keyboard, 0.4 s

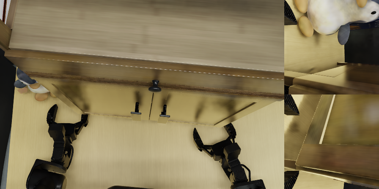R 257 1166 167, -33 36 87, 93 0 36, 105. L -291 1175 243, 2 35 93, 100 -1 -1, 105. Camera 1199, 0 97 23, 100 0 0

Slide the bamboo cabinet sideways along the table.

R> a8 r1 s2 q1 L> a7 r1 w4
